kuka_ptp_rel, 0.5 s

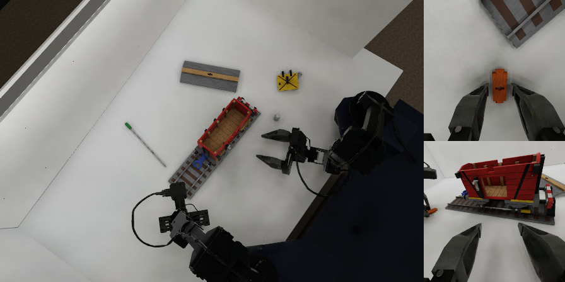R joints 85 40 62 63 -77 21, 193 -43 62, 89 35 -30, 31 -94 -18, 66. L joints 0 16 53 0 21 44, 249 297 13, 0 0 -100, -70 -72 0, 40. Camera 177 251 1280, 13 -17 -98, -80 -60 0

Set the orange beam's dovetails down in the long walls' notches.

R: GRIP(65.2)
L: PTP_REL {A1 0.37, A2 0.00, A3 0.00, A4 -0.09, A5 -0.05, A6 0.25}
L: GRIP(35.3)
